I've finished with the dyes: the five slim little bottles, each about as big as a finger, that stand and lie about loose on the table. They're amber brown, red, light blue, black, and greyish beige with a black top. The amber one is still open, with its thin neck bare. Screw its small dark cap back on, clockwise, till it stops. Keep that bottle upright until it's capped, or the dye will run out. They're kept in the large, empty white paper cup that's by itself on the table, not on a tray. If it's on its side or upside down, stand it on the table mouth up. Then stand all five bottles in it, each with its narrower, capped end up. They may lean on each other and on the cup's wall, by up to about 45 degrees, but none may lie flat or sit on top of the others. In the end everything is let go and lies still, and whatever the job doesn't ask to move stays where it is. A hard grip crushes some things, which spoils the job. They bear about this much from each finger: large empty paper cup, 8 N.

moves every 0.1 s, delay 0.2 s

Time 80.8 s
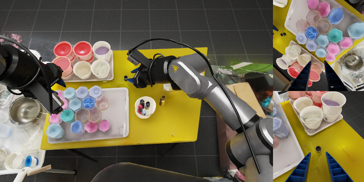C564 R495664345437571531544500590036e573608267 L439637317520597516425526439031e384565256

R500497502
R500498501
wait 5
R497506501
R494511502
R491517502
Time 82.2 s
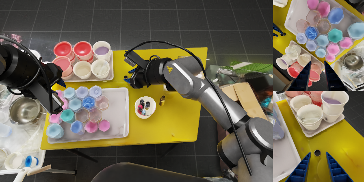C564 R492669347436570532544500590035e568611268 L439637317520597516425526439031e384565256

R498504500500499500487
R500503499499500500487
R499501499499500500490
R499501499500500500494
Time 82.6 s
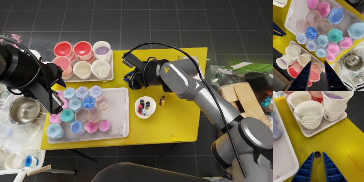C564 R491672348437571532544500590019e565612268 L439637317520597516425526439031e384565256

R499501499500500500495
R499501499500500500495
R500501500500500500505
hold
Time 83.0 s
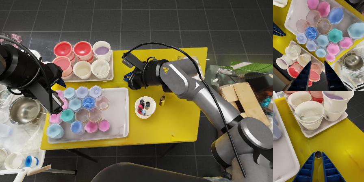C564 R490672348437571531544500590016e565612268 L439637317520597516425526439031e384565256

hold
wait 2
R500490500
R500480500
R505463497496504508500
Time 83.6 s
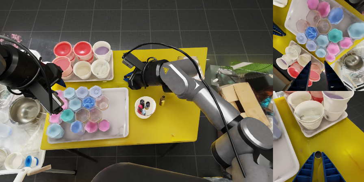C564 R490672348436571531544500590016e566611268 L439637317520597516425526439031e384565256

R510452494492509515500
R518455492488513522500
R518461488486514526500
R521471488485516527500 L510500502496498496500
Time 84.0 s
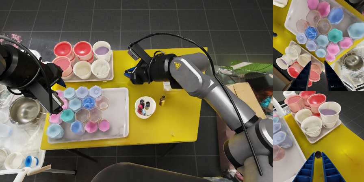C564 R492657346429563532551516584016e574610266 L439637317520597516425526439031e384565257

R520475488485516528500e529528468 L520499503493496492500
R521481488485516528500e524531464 L539498506487494485500
R521482488484517528500 L552497508482491479500
R521484487484516527500 L561496510479490476500
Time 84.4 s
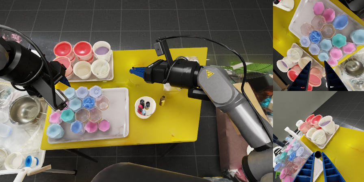C564 R499644341416538539554554565016e586617255 L445637318528596509430527434031e386568261

R521485486485516527500 L562497510478489476500
R521487487485516528500 L563497511477489476500
R521488486484516528500 L563497511477488475500
R520491486484516527500 L563498511478488475505
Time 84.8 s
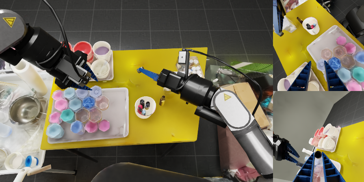C564 R507637336416513553537585538016e593628239 L470635321558580488450524417031e394577275

R520492485485516527500e499521457 L562498511477489475505
R520499486484516527500e491524456 L559498510478489477500e527547516
R519504486485516528500 L557498509479489478500e527549510
R515507488488513522500 L543498507485492482500
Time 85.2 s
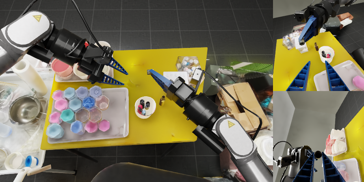C564 R515633331430495571504599511016e594636222 L496634325584549478471508405035e405591285

R512509491490510517500e488512473 L529499505489495488500
R506505495495504509500 L513499503495497494500
R501501498499501503500 L505500501
R501498500 L500499500
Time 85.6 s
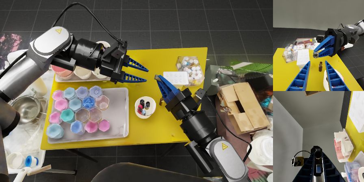C564 R521635327445489583476597497016e588643209 L512633327595525480481493402035e412604287

hold
hold
hold
hold
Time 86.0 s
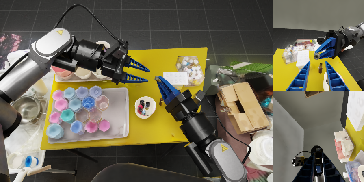C564 R521635327446488584475597497016e587644208 L513633327595524480481493402035e413605287

L506501500
L511503499
L516505497500501500496
L518505496
L517504497500501500495
L515503497
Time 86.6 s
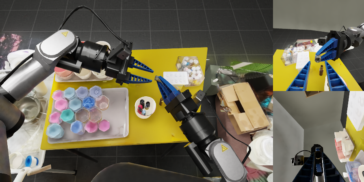C564 R521635327446488583475597497016e587644208 L517634327595524480482493402034e415606288

L509502498500500501487
L504502499500500501487
L502501499500501500487
L501500500500500500492
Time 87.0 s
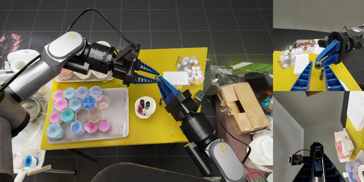C564 R521635327446488583475597497016e587644208 L521635326595524480481492402022e417607289

L501500500500500500494
L500500500500500500495
L500501500500500500495
L500501500500500500505
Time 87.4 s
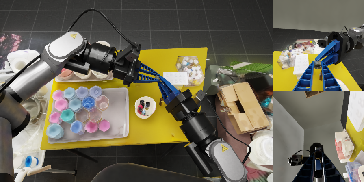C564 R521635327447488584475597498016e587644208 L522635326595524480481492402017e418607289

R500500500500500500522
R500501499500500500522
R506502492500500500514
R512502484
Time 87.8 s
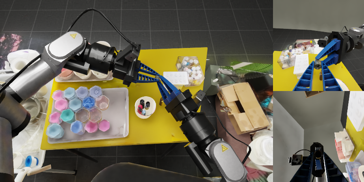C564 R521635327446488584475597498029e587644207 L521635326595524480481492402017e418607289

R517509480505499492500
R518514479511498484500
R517519489515498479500 L502502498505505504500
R512520496517497475500 L503505497510510508500
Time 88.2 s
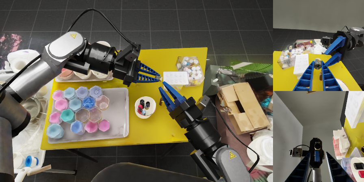C564 R524637319443488581484599503037e585646201 L522635326595524480481492402017e419607289

R509519500518497474500 L505504496516516513500
R508518500519497473500 L506506496520520516500
R508518500519496473500 L507505496521522517500
R508518500519496473500 L507506496521522517500
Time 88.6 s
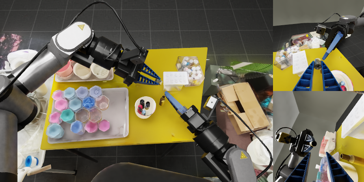C564 R528645316434491575520593529037e579648199 L522639324586541469464505407017e426601293

R507518501519496473500 L507506496521522517500
R507518500519496473500 L507506496521522518500
R507518499519496473500e499501506 L506507496522522518500
R507519499519496473500e498501504 L506506496522522517500
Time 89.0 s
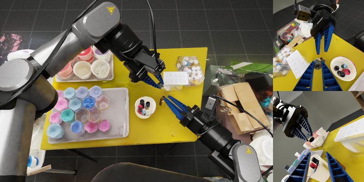C564 R530652316427500569551566555037e579649202 L524643322560570463434518428017e444590296

R507518500519496474500 L506507495521523518500
R507518499519496474500 L506507495521523518500
R506514499515497478500 L506507496521522517500e531475488
R505511499510498484500 L505506496521522517500e529475487
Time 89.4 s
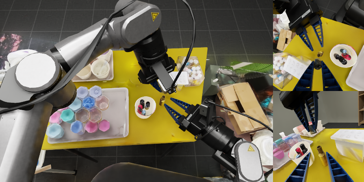C564 R532660315425511565566522572037e580649203 L526647321529592474410517460017e459581294

R503506500505499492500e501500500 L502503499513513511500e517488492
R501503500e499500500 L502499499504504503500e505501498
L500501501505505504500
Re500500500 L501502499504505504500e505501498
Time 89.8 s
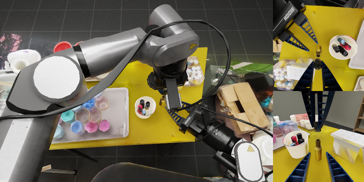C564 R533663315426517565566501575037e580648203 L528649319507599492401506485017e469575290

Re500500500 L502500497502502502500e502503500
Re500500500 L501498500e498504502
Re500500500 Le498505502
Re500500500 Le498506502
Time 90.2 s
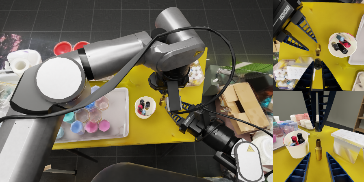C564 R533664315426517565566501575037e580648203 L528649320503600496401503489017e470576290

L501502498504505503500
L501502499505505504500
L502500499502503502500
L500498502
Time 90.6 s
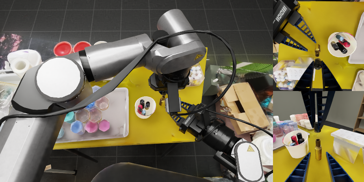C564 R533664315426517565566501575037e580648203 L528650319501600499400501492017e470577290

L499498502
hold
hold
hold
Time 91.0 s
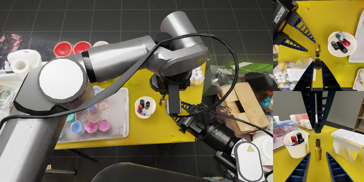C564 R533664315426517565566501575037e580648203 L528650319500600499400500494017e471577289

hold
hold
R496503503
R493507506
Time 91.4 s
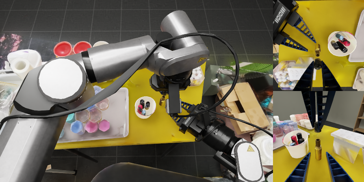C564 R533664315426517565566501575037e580648203 L528650319500600500400500494017e471577289

R488509510
R486511511
R486509510501499500493
R489507508500499500493
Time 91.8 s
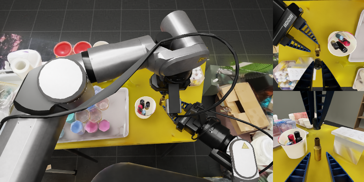C564 R531667317426518565566500575037e578649205 L528650319500600500400500494017e471577289

R493503505500500500466
R496500502500500500469
R498500501500500500483
R499500500500499500488
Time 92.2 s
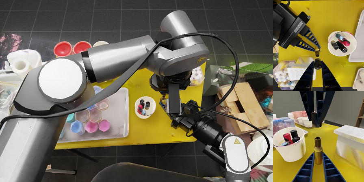C564 R528670320426518565566500575015e576650209 L528650319500600500400500494017e471577289

R499499500500499500488
R499500500500500500488
hold
hold
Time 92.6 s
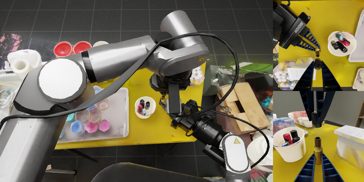C564 R527670320426518565566500575013e576650209 L528650319500600500400500494017e471578289

hold
L500505500
L500510500
L500513500
L500513500e501499500
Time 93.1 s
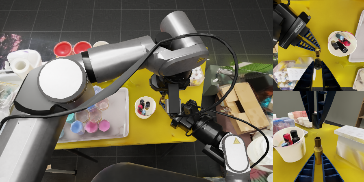C564 R527670320426518565566500575013e576650209 L528651319500600500400500494017e471578289

L500511500e501498499
L500507502
L501508500
L501511500
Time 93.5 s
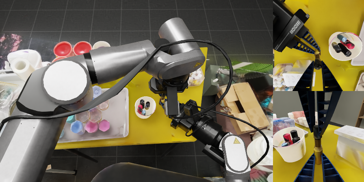C564 R527670320426518565566500575013e576650209 L528655320500600500400500493017e471579290

L500512500501502500500
L500512500501505500500
L500508500500514500500
L500504500500522500500e499495500
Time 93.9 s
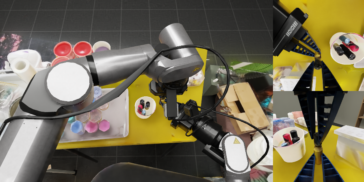C564 R527670320426518565566500575013e576650209 L528659319500600500400500496017e471580290

L500504500500534500500e497494501
L500504501500545500500
L500504500500551500500
L500503500500553499500
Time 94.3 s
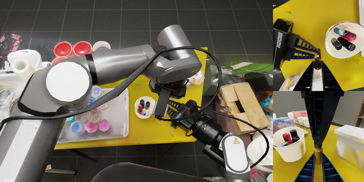C564 R527670320426518565566500575013e576650209 L528660320500600500407500537017e470579290

L500502500500554499500
L500502500500554500500
L500502500500554500500
L500502499500554500500
